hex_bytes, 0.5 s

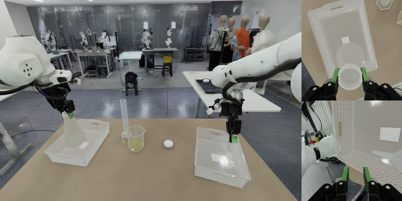R 374 452 491, -12 78 -61, 22 62 75, 28. L -393 349 557, 7 98 19, 92 0 -39, 41. Camera 591, 0 45 90, 100 1 0

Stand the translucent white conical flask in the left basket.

800800800800800800AB87B177797B8007F57DAFFF
